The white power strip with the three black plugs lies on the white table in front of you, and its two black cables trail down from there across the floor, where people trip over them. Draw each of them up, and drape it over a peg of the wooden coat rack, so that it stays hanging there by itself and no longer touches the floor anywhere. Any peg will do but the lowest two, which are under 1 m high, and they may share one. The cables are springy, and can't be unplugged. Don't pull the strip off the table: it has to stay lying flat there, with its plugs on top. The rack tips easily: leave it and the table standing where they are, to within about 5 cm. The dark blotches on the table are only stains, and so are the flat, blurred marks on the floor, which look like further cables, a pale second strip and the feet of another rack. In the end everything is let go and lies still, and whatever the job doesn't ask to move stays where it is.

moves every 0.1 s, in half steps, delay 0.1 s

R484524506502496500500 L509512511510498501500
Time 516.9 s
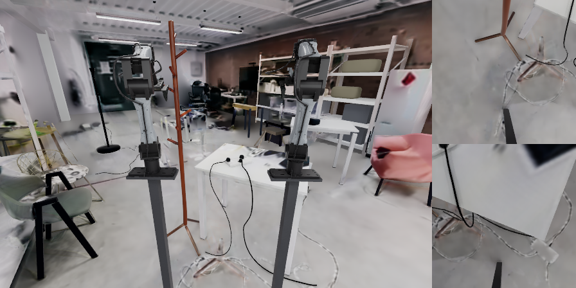C520 R598530499503587548600500493098 L421534509504590543600498495098

R467548509504494500500 L516524525518494502500
R453566509506492499500 L524532524524492502500
R466544501504496500500 L517518508518490500500
R470542499504498500500 L515516509520488500500
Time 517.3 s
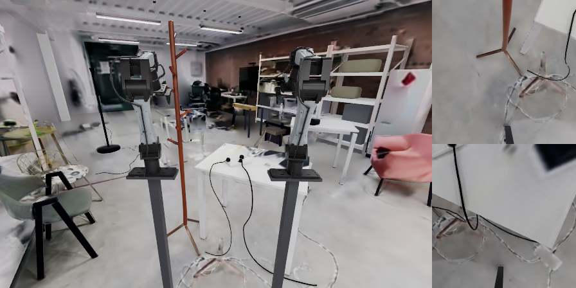C520 R593538501500587550600501499098 L424539514503586551600500495098

R467550507508498497500 L516518519524488502500
R456564506508496499500 L520526520526488501500
R470546501 L513520511516488502500
R472544503504500500500 L511518511518488502500
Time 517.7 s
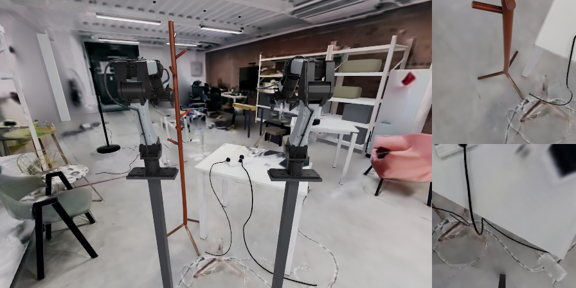C520 R585549503497585552600501505098 L428544518500578562600501499098

R469548509508498497500 L512518521524488502500
R461564508506496497500 L516526523526486501500
R472548501 L509520511518488502500
R474546503504500498500 L509520511518486502500
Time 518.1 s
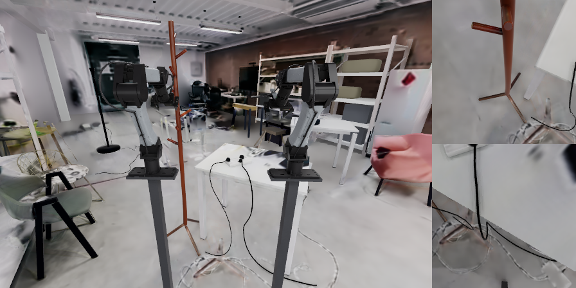C520 R578559505494584554600501509098 L432549523497570572600502502098

R469548509510498497500 L510518519526486501500
R461562508508496497500 L514524523528486501500
R474548503 L505520512518488502500
R476548504504500498500 L505520512518486502500
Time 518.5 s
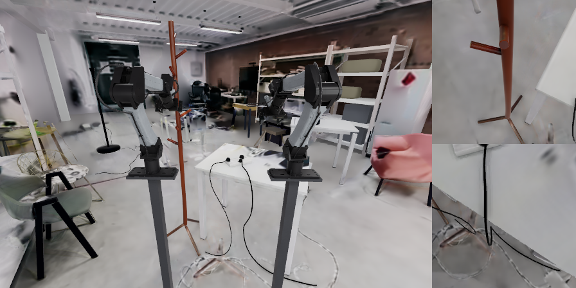C520 R572568506492582557599500514098 L435554527493559580600503506098

R469554511508498499500 L510518521524486504500
R461572508504496498500 L514530523524486504500
R474558503 L503530514514488503500
R474556505500500496500 L503536514513488505500
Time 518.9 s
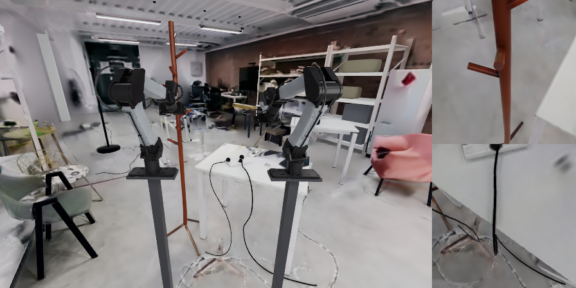C520 R566576508490579560598500518098 L438556531490548587599502510098

R469556511506498497500 L508530521520488504500
R463572510506496497500 L516538525522488504500
R476560500 L505538514513488505500
R476558500500498496500 L503534510509488505500
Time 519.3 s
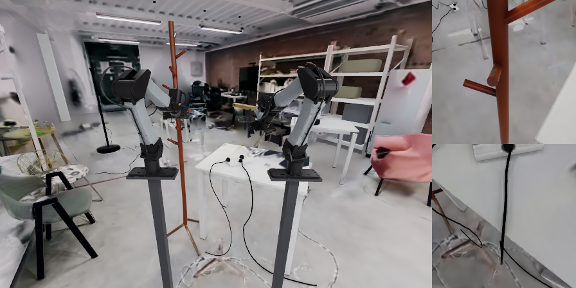C520 R560585511487577562598499522098 L441561536487536592599501514098

R469558509504498498500 L503524512514488503500
R463572510504496498500 L508526515516490502500
R478560500 L503530508507492505500
R478558500502498496500 L500524504503492506500
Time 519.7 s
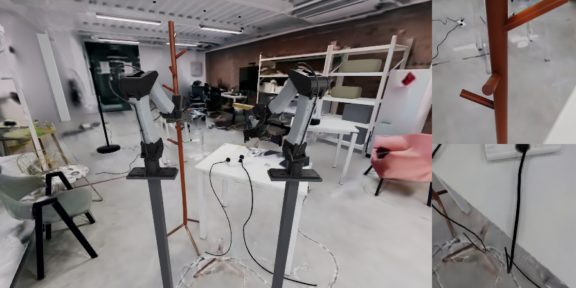C520 R553595512484576563597499526098 L443564539483527595598500518098

R469556509506498497500 L500512504504494504500
R463574508504496496500 L502510504506496503500
R478560498499498494500 L502512502502496504500
R478558500501498494500 L502510498
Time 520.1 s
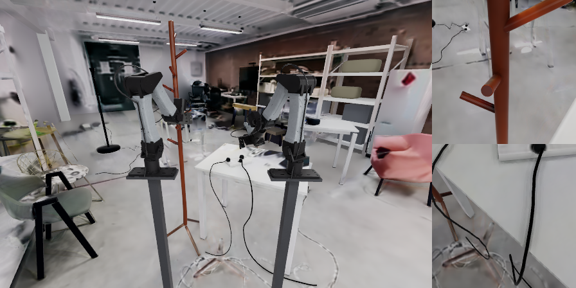C520 R546606514481574564595497531098 L443566540480524595598499520098

R471558509506498497500 L500504498
R463574508504496496500
R478558500
R475550507504498496500
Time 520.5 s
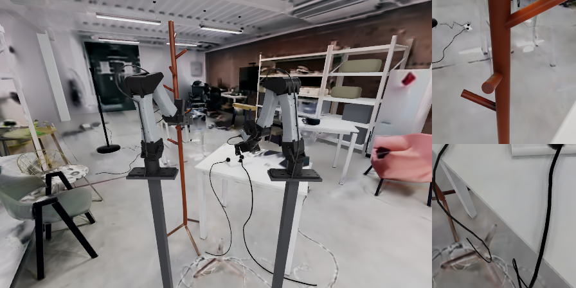C520 R541617514480574564594496535098 L443567540479524595598500521098

R464546522510496499500
R454562521510494499500
R466544519508496497500
R462542522508496497500
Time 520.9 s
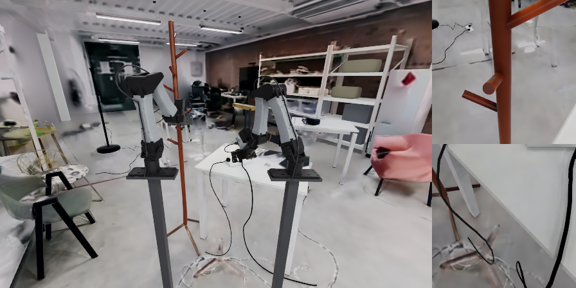C520 R535627515477572565592495538098 L443567540479523595598501521098

R457542528512496499500
R447558529512494499500
R464546518508496497500
R464544520508496497500
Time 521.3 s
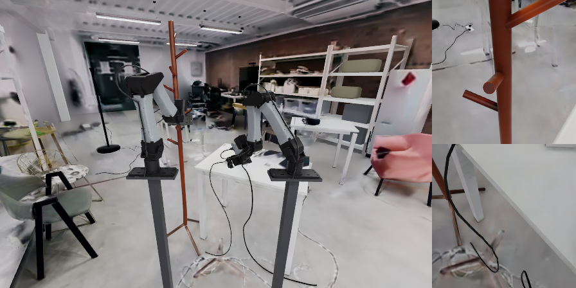C520 R529635518474570567591494541098 L443567540479523595598501521098

R458544526512494499500
R448558527512492499500
R465548515508494495500
R464546518510494497500
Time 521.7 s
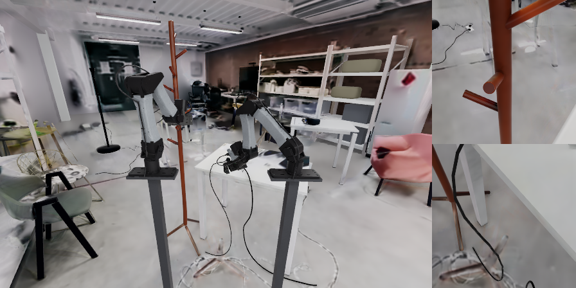C520 R523645520472568567589493545098 L443567540479523595598501521098

R456548524512494499500
R448562523512492497500
R463548514510494497500
R463544516510494497500
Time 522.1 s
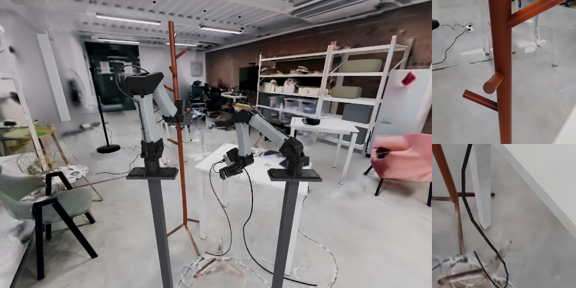C520 R517654522469566568587492548098 L443567540479523595598501521098

R458550522512494499500
R452558523512492499500
R465548513510494497500
R469538511508494497500
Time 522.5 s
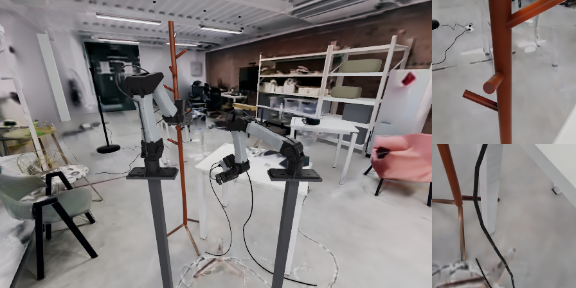C520 R510664524466564569585490552098 L443567540479523595598501521098

R469530515510496499500
R469528515508496499500
R477528508508496497500
R481524508506498497500
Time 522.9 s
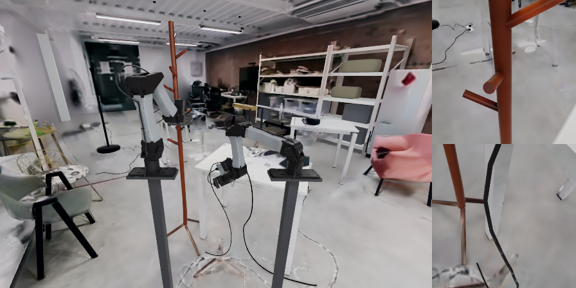C520 R506669526463562569584489554098 L443567540479523595598501521098

R484520506506498497500
R486518505
R488518505
R488518505504498498500
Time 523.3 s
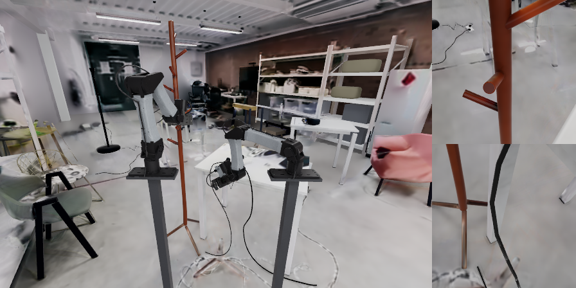C520 R504672526462561570583488555098 L443567540479523595598501521098

R488518505
R490516503
R492512501
R494508501
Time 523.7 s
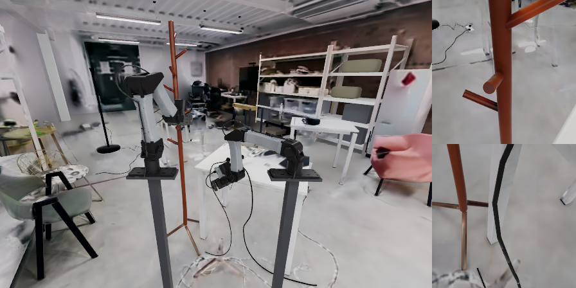C520 R503674527462561570582488555098 L443567540479523595598501521098

R496506500
R496506500
R498506500
hold
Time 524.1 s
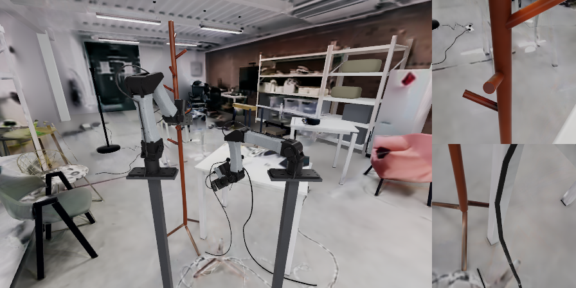C520 R502675527462560570582488556098 L443567540479523595598501521098

hold
hold
hold
hold
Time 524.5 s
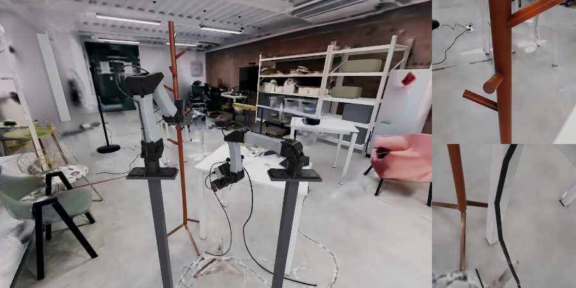C520 R502675527462560570582487556098 L443567540479523595598501521098

hold
R488518519502500500495
R474536539502500500495
R476536541
R476536547502500500495
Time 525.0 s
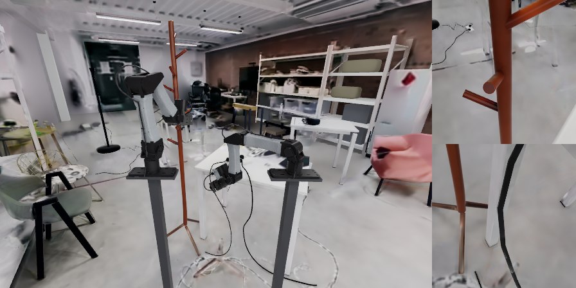C520 R498680531462560570582486556094 L443567540479523595598501521098

R473538553500500500495
R476528545
R484524544502500504490
R488524545502500504495
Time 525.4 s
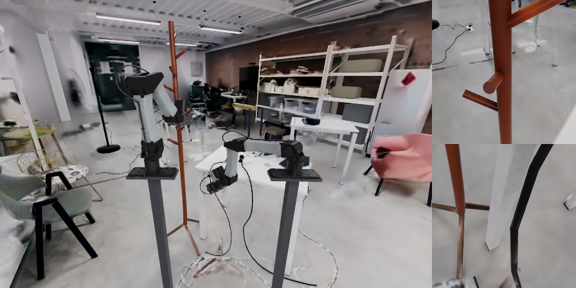C520 R493686537462560570581485556084 L443567540479523595598501521098

R492526545500502502490
R499516534498502502490
R497508530500500504490
R497506530500500504490
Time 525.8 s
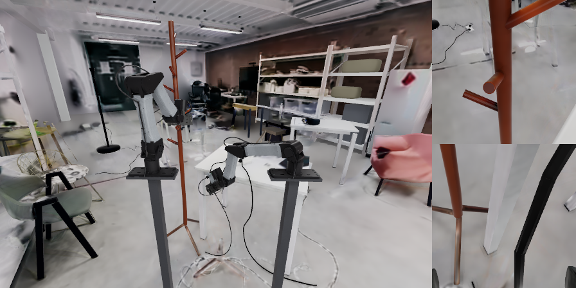C520 R490690541463560571581484556071 L443567540479523595598501521098

R499510530500500504490
R503510526498500504490
R502510524498500504490
R504504520498500504491
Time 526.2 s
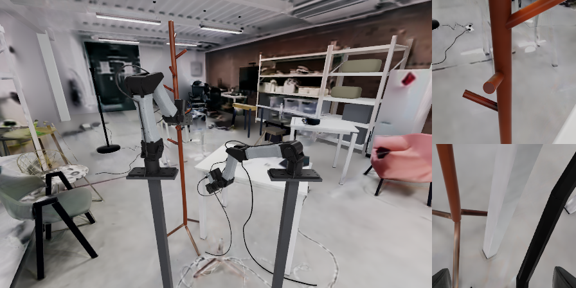C520 R489693544464560571582484555055 L443567540479523595598501521098

R502502520498500504494
R502504522
R502504522
R506502518500500504495
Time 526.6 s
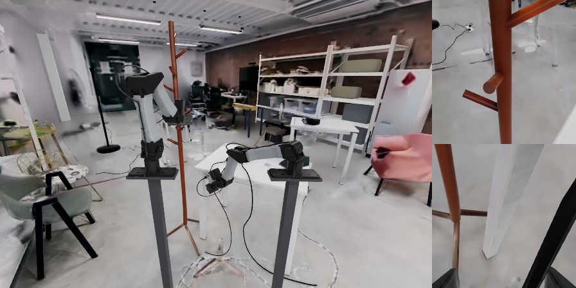C520 R488694545464560571582484555050 L443567540479523595598501521098

R508500515498500504495
R507498513498498504490
R507496513498498504490
R507496513498500504490
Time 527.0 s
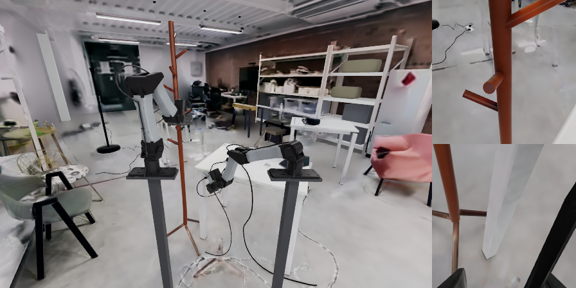C520 R488694546464560571582484555039 L443567540479523595598501521098

R507496513498500504490
R505496512500500504490
R501494508500498504490
R496496502500498502490
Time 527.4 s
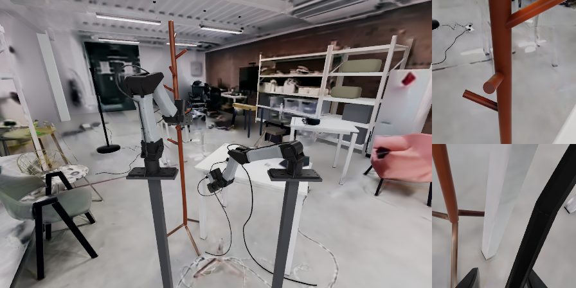C520 R490694547464560571582485555024 L443567540479523595598501521098

R496498500500498502490
R496496500502500500491
R498496500502500500493
R498496502502500500495
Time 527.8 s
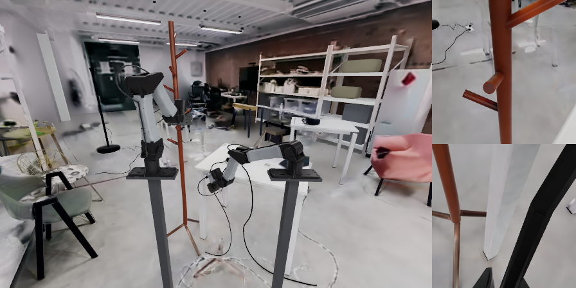C520 R489694547462560570582486556007 L443567540479523595598501521098

R498498500500500500495
R500500500500500500495
hold
hold
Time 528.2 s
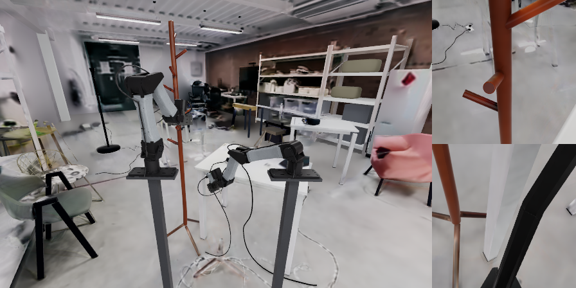C520 R489694547462560570582485556004 L443567540479523595598501521098

hold
R500500500500500500505
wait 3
R495480490493502507500 L505530491496502500500
R488460483487504513500 L510558483492502499500
R482440478480506520500 L514586477486504499500
R469432495486504521500 L508562483490502499500
R462418502486504525500 L506558483492500499500
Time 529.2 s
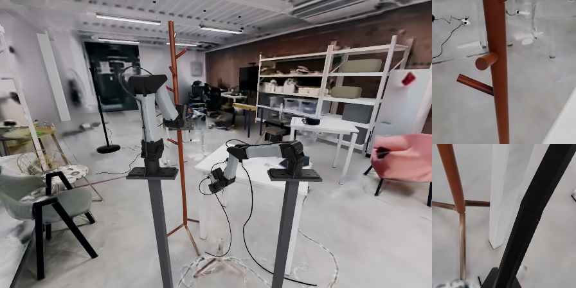C520 R491692543462564566583493555004 L445578537481529594598503519098

R463416496484506526500 L508562481492500497500
R465410487481506528500 L510582475486500497500
R468422497486506525500 L502558482490498499500
R468418501486506525500 L504554483492498497500
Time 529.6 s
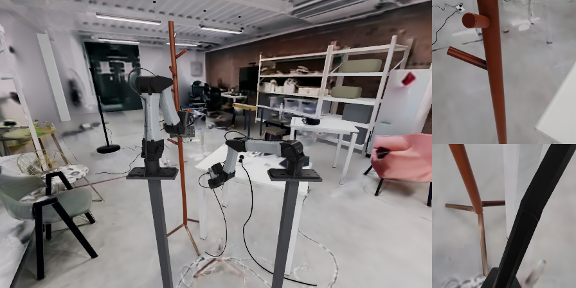C520 R490685541459567562585503553004 L447587534483533593599503517098

R472416497484506526500 L506558481494498497500
R473408493481506528500 L506582475488498497500
R472418499486504523500 L500560480490496499500
R474414505486506525500 L500556482490496499500
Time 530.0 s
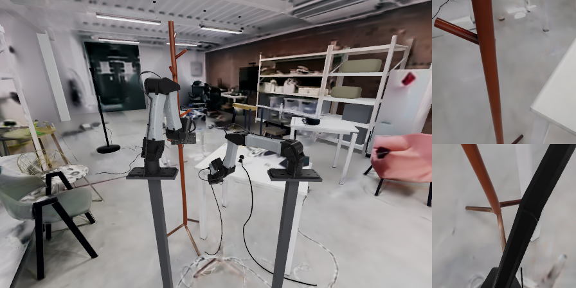C520 R487676539453567557585517550004 L449600530485540591599503515098

R482414504482506526500 L504558481492498497500
R486408501479508528500 L506580475488498497500
R489420509484506522500 L500560480490498499500
R489418511482506524500 L502558482492498499500
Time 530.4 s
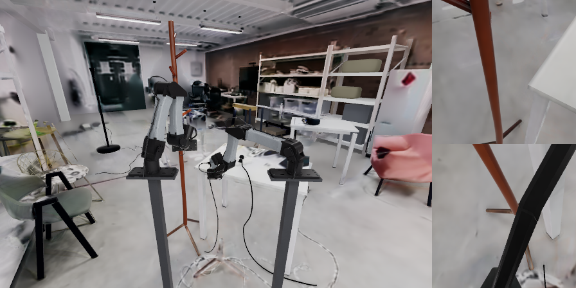C520 R486668539448567554584528546004 L451609527487544589599503514098

R495416509480506524500 L506560483494498497500
R499410506476508526500 L510580477488498499500
R495422509484506522500 L505554485492496499500
R493418513484506522500 L512546495498496496500
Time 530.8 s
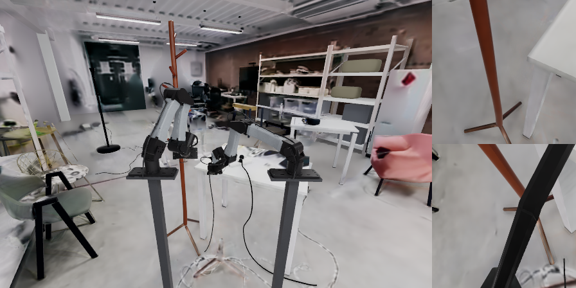C520 R486660540443566549582540540004 L452621523488550586599504512098

R499418510480506522500 L520550500501496494500
R503410512476506524500 L523570494498498496500
R504398522477508528500 L529572491500498498500
R504394524477508530500 L538566496506496497500
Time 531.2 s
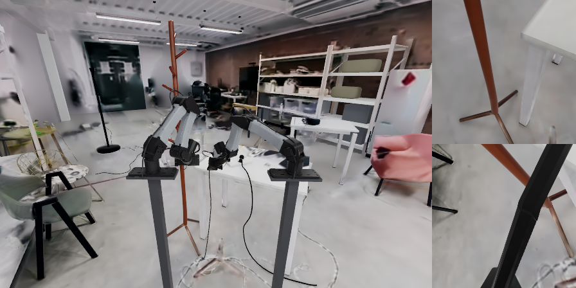C520 R486652541439566544579551533004 L455631520490553584599503510098

R506398520477508530500 L540562498510496499500
R508406519475506531500 L542558500514494499500
R512410519475506529500 L542558500516494500500
R512408523475506529500 L546556501518494500500
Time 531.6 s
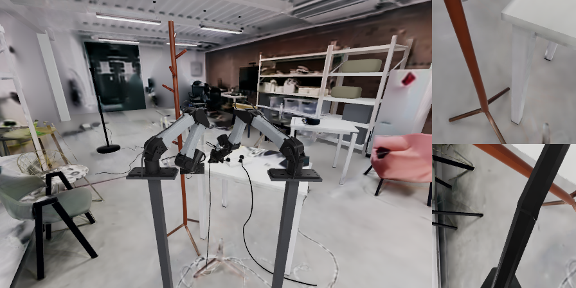C520 R488640546432562539572565522004 L465645518494550586600502506098

R506422518482504522500 L526534503514492501500
R503416526484504524500 L526532503514492501500
R503410532484504526500 L535538505518492500500
R506398544483506530500 L546554499518494500500
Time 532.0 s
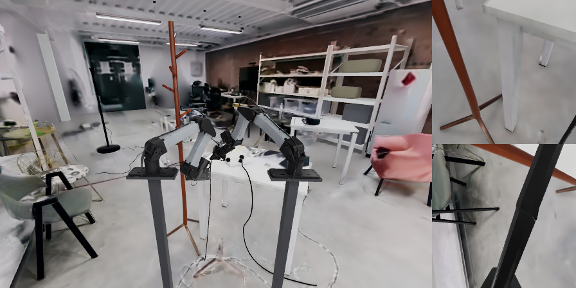C520 R491636547428561533567573511004 L473653517495544590600502505098

R504402540490504525500 L526536499514494501500
R502402538492504523500 L524532502514492501500
R499410532492502523500 L532540503516492502500
R499412532490504523500 L540550498516494502500
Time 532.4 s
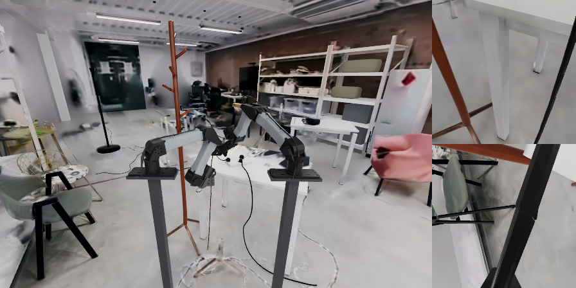C520 R493630552424557531561579505004 L479659517496539592600501504098

R501418530494504519500 L526538495512494503500
R501426526495502515500 L516530498512494503500
R498428522499502512500 L514524503512492503500
R498430522501502512500 L516524502510494503500
